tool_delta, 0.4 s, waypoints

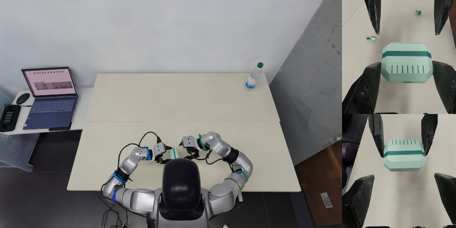R 38 895 330, -73 67 -11, -15 1 99, 66. L -12 913 325, 89 43 15, 17 0 -99, 54. Camera 1049, -2 85 52, 100 2 0

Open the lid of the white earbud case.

R509500524501502498499 L500500500500500500485
